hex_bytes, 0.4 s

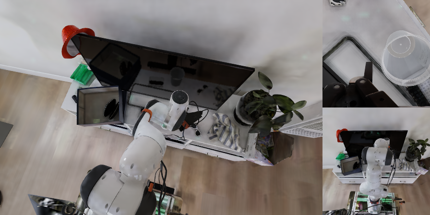R 101 1028 262, 4 100 -3, -81 2 -59, 64. Camera 1329, 0 95 31, 100 0 0

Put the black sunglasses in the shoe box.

99F6828DE7F87E785E449
